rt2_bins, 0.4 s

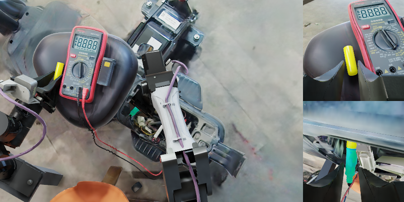R 336 60 -11, -5 28 -96, -18 -95 -26, 23. L 275 252 195, 100 3 0, 3 -100 2, 22. Camera 131 -101 993, 24 13 -96, 46 -89 0

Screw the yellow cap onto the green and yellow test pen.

0 127 128 128 127 129 128 255 128 128 128 129 128 129 255
